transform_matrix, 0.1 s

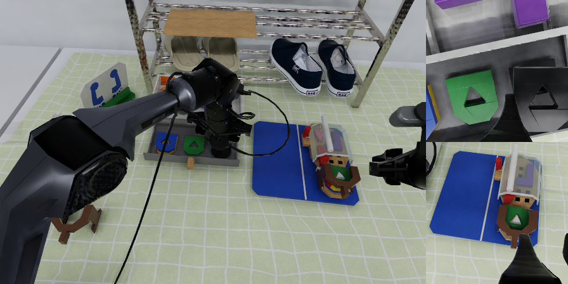R 270 -278 204, 65 6 -76, 9 -100 0, 31. L 422 11 68, 24 -5 -97, -23 -97 0, 51. Camera -20 18 579, 64 1 -77, 5 -100 2
right matrix: 0.753 0.088 0.652 0.270 0.068 -0.996 0.056 -0.278 0.655 0.002 -0.756 0.204; gripper: 0.031
left matrix: 0.944 -0.225 0.241 0.422 -0.219 -0.974 -0.052 0.011 0.247 -0.004 -0.969 0.068; gripper: 0.051

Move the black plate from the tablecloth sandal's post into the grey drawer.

right matrix: 0.752 0.089 0.653 0.270 0.070 -0.996 0.055 -0.278 0.655 0.004 -0.755 0.204; gripper: 0.032
left matrix: 0.946 -0.218 0.242 0.423 -0.212 -0.976 -0.050 0.004 0.247 -0.004 -0.969 0.042; gripper: 0.011
